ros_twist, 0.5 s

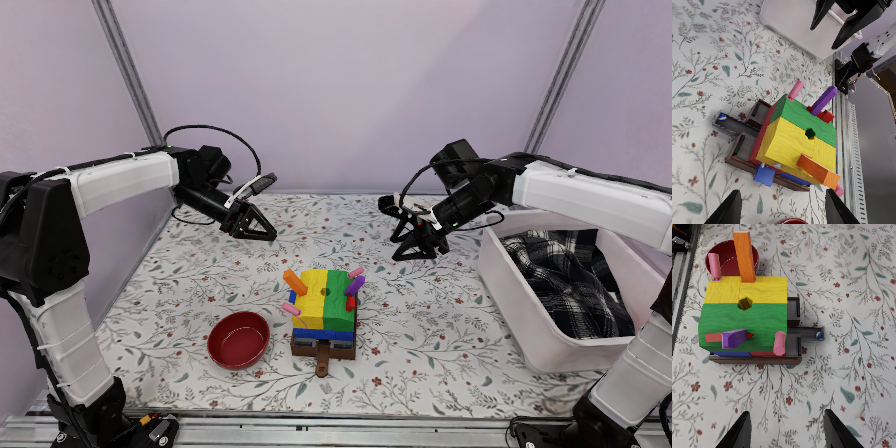R 286 -103 205, 4 69 -72, 100 -4 2, 49. L 319 157 210, -15 -85 -50, -81 -18 55, 55. Camera -172 9 649, 77 2 -64, 2 -100 -1

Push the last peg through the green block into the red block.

right_twist: {linear: {x: 0.000, y: 0.000, z: 0.001}, angular: {x: 0.01, y: 0.00, z: 0.00}}
right_gripper: {position: 0.050}
left_twist: {linear: {x: 0.000, y: 0.000, z: 0.000}, angular: {x: 0.00, y: 0.00, z: 0.00}}
left_gripper: {position: 0.055}
